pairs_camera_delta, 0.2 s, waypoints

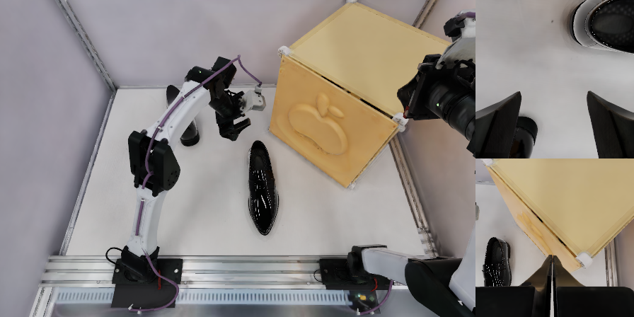R 313 -128 507, -5 -61 79, 100 -8 1, 0. L -14 -101 893, 50 37 78, 13 86 -50, 74. Camera 859, -3 -51 -86

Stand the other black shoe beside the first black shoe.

R: position x=+0 y=+0 z=+0 | L: position x=-67 y=-13 z=-5 rotation rx=+2.0 ry=-8.6 rz=+3.2 grip=+1
